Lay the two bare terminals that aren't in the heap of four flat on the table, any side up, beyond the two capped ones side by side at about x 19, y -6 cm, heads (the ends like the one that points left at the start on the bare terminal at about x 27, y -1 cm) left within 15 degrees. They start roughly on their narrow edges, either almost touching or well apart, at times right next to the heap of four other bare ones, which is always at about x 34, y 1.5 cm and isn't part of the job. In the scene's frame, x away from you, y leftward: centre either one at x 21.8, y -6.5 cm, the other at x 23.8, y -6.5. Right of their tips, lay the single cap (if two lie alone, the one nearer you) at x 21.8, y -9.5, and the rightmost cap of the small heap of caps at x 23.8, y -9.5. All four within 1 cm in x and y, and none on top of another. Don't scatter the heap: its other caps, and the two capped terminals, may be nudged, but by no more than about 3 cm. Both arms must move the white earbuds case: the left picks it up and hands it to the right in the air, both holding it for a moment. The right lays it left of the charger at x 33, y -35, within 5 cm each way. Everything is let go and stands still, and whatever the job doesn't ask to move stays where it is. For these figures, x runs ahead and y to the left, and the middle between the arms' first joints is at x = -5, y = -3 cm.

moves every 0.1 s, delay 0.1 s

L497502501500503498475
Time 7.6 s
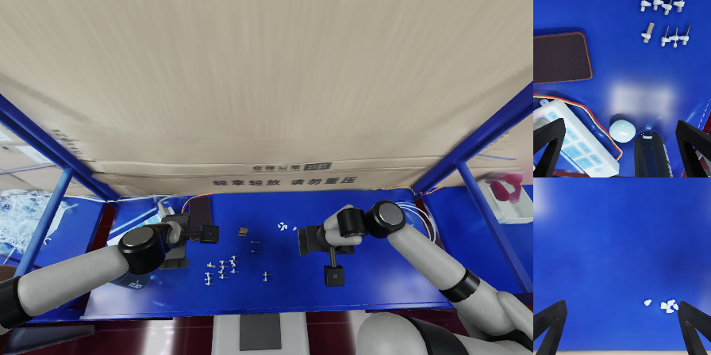C559 R540668288500600499400500498089e602610230 L445665289496600503507504400089e396578230

L492504503500507497475
L481509504498513495486
L472514506497518493500
L466516505496521493500
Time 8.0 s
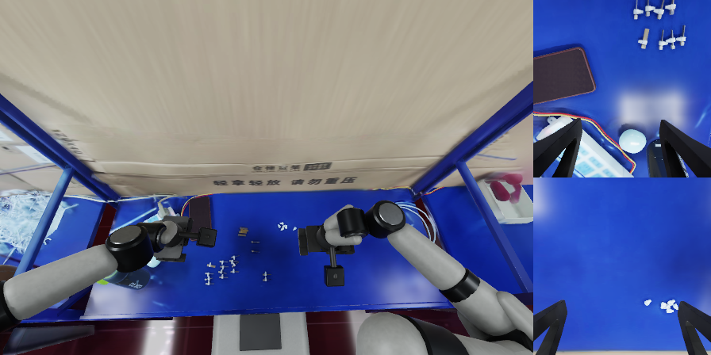C559 R540668288500600499400500498089e602610230 L444668291508600502486503401062e395576227

L466517504495522493500
L468518503493523492500
L469518503492523492500
L471519503492524493500
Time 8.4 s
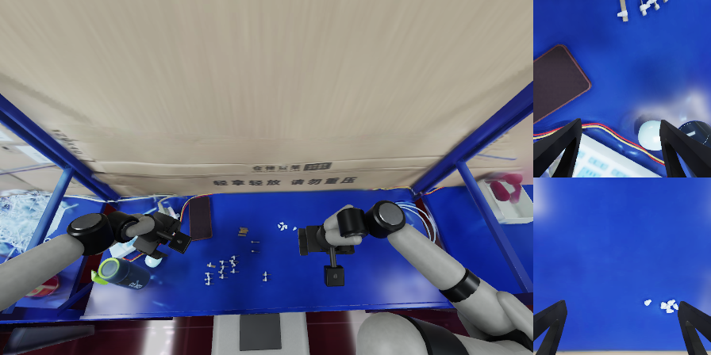C559 R540668288500600499400500498089e602610230 L431674293519598489455499411062e394579227

L476519503491525493500
L477520503490525494500e509533530
L477520503490525495500e514537534
L481518504491524495500
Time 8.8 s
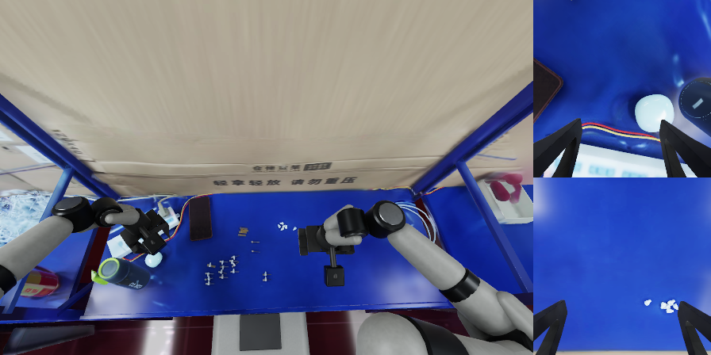C559 R540668288500600499400500498089e602610230 L420681293520593469425494434062e397590237

L483516505493521496500
L486519497494514497500
L489519492496509498500
L492514493498505499500e513504514
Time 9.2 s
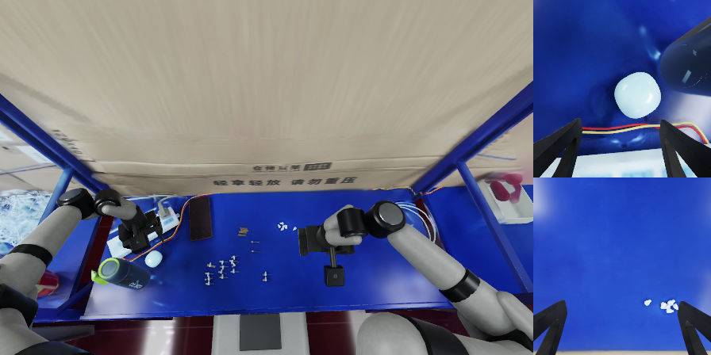C559 R540668288500600499400500498089e602610230 L414687294517589458412494452062e403601247

L493509496499503500500e511497513
L497502500
L500496506
L499498502
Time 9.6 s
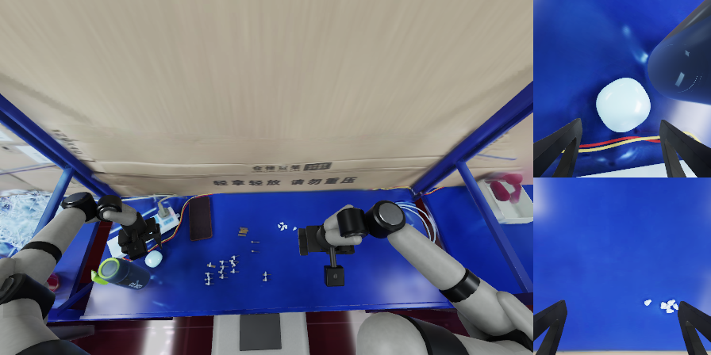C559 R540668288500600499400500498089e602610230 L412690292515588456411492454062e405602250

hold
hold
L498500500
L498500500
hold
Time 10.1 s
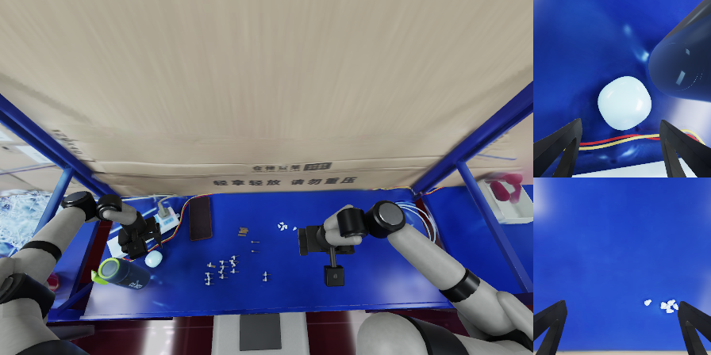C559 R540668288500600499400500498089e602610230 L412690292515589456411493455062e405602250

hold
L499506497
L499513493
L499517492
L499520490
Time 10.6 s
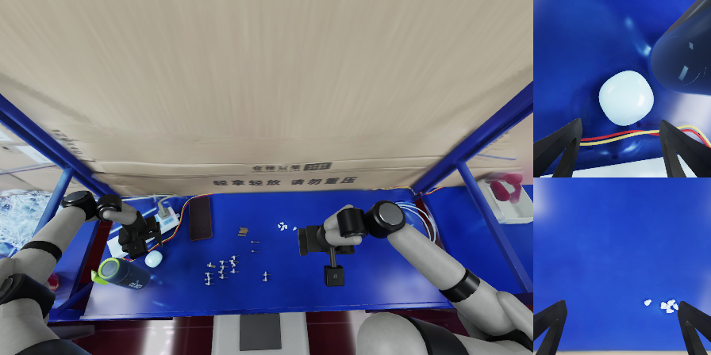C559 R540668288500600499400500498089e602610230 L412693292515589458411494455062e405603249

L500513495
L502507498e504502504
L502503499e504499504
L500502497
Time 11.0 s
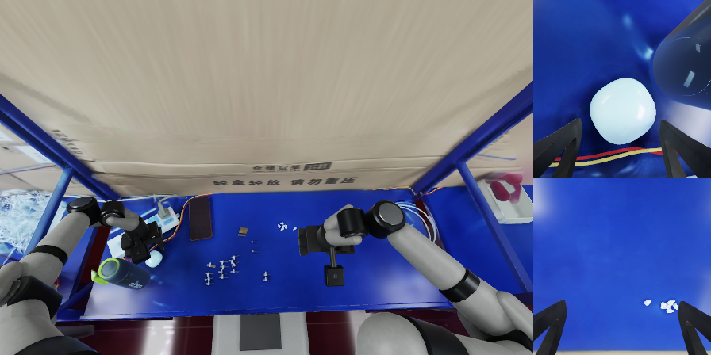C559 R540668288500600499400500498089e602610230 L412697289515589456411493454062e406606249

L501499501500501500476
L501500500499501500476
L501501499499500501487
L501501499500500500491
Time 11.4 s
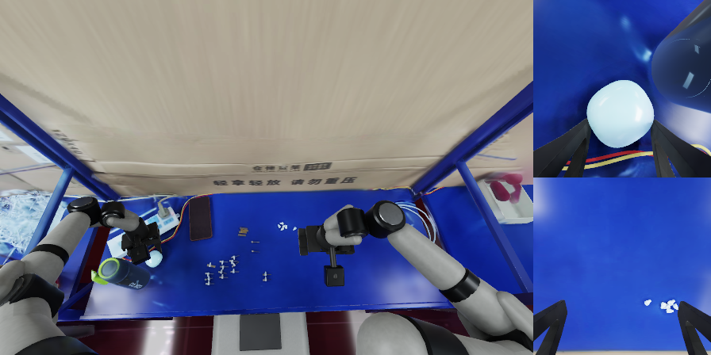C559 R540668288500600499400500498089e602610230 L412697290515589457411493454048e406605250

L500501498500500500491
L499501499499500500491
L499495500
L500491500
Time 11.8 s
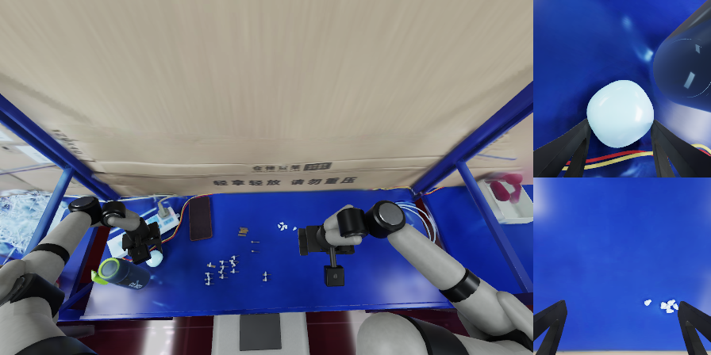C559 R540668288500600499400500498089e602610230 L412697290516588456411493455048e406604250

L503480502
L502469506
L499477506
L497490504
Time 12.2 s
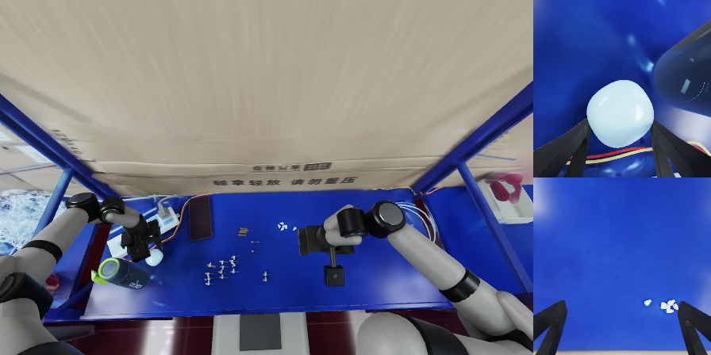C559 R540668288500600499400500498089e602610230 L414688291516589457411494455048e405600250

L497499499
L499501497
L499501497
L498501498
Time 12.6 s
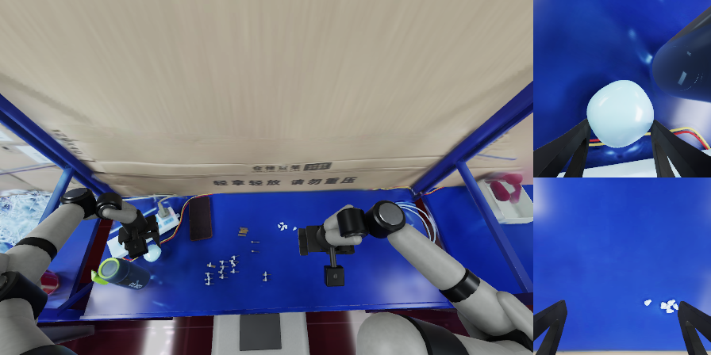C559 R540668288500600499400500498089e602610230 L414687292515589457411494455048e405598250

L499501499
hold
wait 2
L511499501500499499490
L522498502
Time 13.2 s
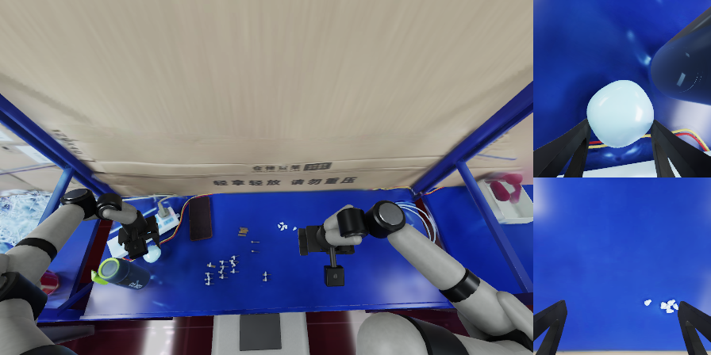C559 R540668288500600499400500498089e602609230 L415688291516589456412493454048e405598249

Re502485503 L541496504501499496490
Re503481504 L555493508502497494490
R499499504501497496477 L561491511502496493490
R495501506502494494477 L560492509501497494490
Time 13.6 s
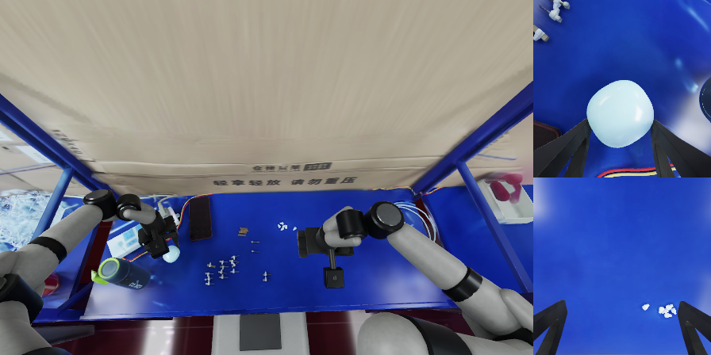C559 R541668288502600499400502498078e601608233 L434687292523587457413498451048e405597249

R482506503502485490488e485510524 L561493509501497494490
R477506507503480485500e481490539 L567493509502498492490
R474502512507478485500 L566492509502498492490
R477498518512477485500 L564493508501497493490
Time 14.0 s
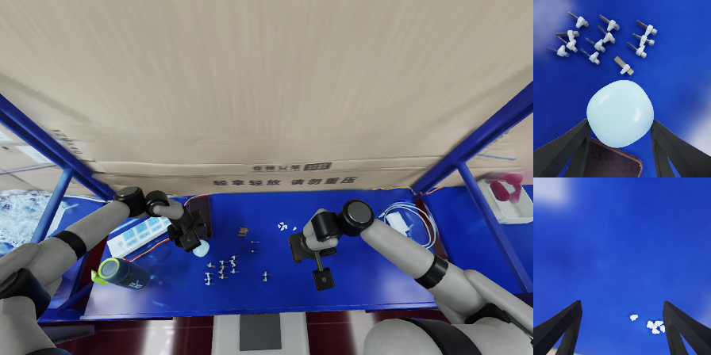C559 R533673288519598504405519474065e595609242 L457685296532585459416505446048e408598252

R477501514515479493500e486487521 L565493508501497493490
R478504510516480501500e496498504 L566492508501498493490
R479505506516481509500 L567492506501498493490
R479509499515481513500 L567493506501497493490
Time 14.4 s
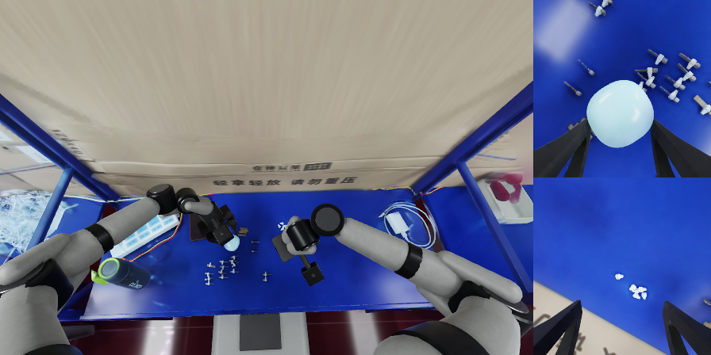C559 R523672296515593535415530456065e592608246 L481683300541583462420512442048e414602257

R486513493509485511500 L567493505501497493490
R490513490504488508500e508503483 L567493505501497493490
R490509493504489508500e507496487 L554493503501498494490
R490507494504490508500 L540495502501499495490
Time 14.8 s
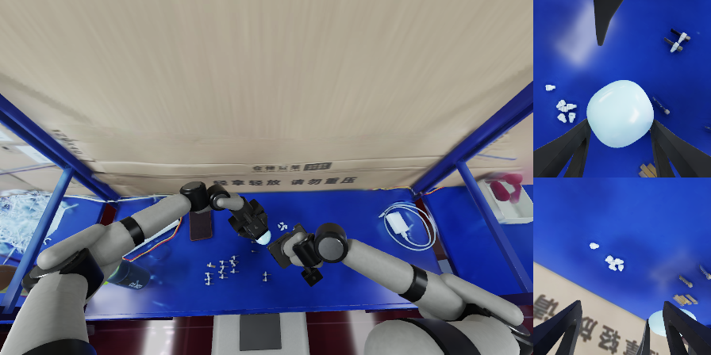C559 R518675297494588548420525445065e595614239 L505680302548580465423519438048e421605261

R491507495504491507500 L520497502
R491508493503491507500 L509498502
R495505493501494504500 L503498503
R499501495499497501500 L503498503
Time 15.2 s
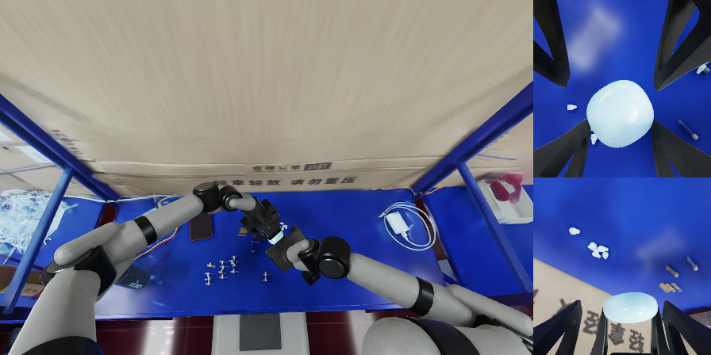C559 R515677296482584551424521439065e596612236 L509680302550579465424520438048e423607263

R499499496 L503498503
R499500495 L503498503
R498501495 L503499503
R498501495 L502499502
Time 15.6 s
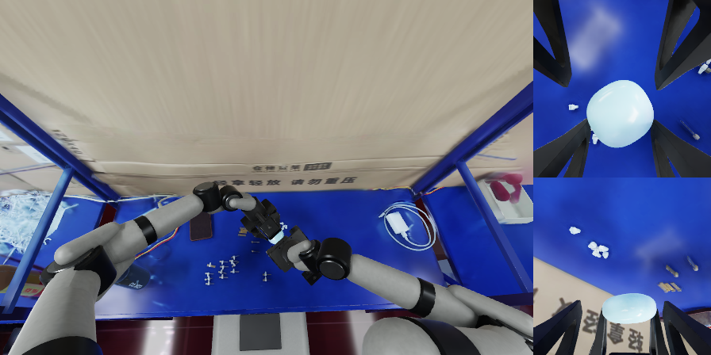C559 R515677297482584552424521439065e597611236 L509680303550579465424521438048e423607263

R499501495
R500501497
hold
hold
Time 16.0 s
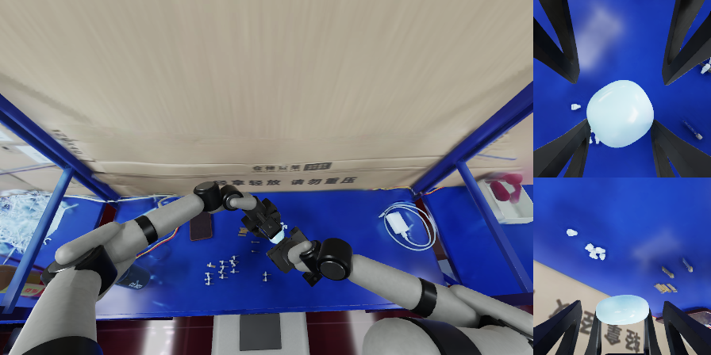C559 R515677295481584550424520438065e597611236 L510680303550579465424521438048e424607263

hold
R498501502
R497502504
R496504506
R496504506e496493510
R497504505e497488511
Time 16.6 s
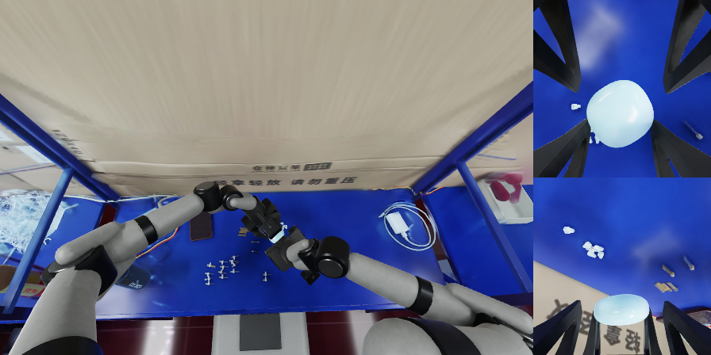C559 R513679296481585549424519437065e596611237 L510680303550579465424521438048e424607263

R498499509
R498498510
R497501505
R497502505e497493508
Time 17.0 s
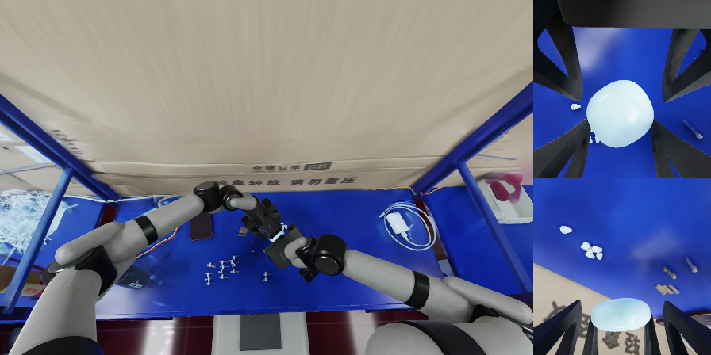C559 R513679298481585550424520438065e595609240 L510680303550579465424521438048e424607263

R497502505e497490509
R499499505501500500474
R499497505501500500474
R499499501500500500486
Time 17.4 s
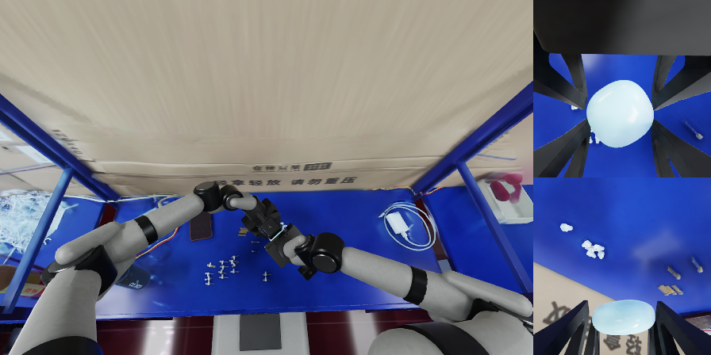C559 R512680300481584550424520438050e594607242 L510680303551579466425521438048e424607263

R499499501500500500490
R499500501500500500490
R499500500500500500490
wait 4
L500500500499500500519
L500500500499500500519
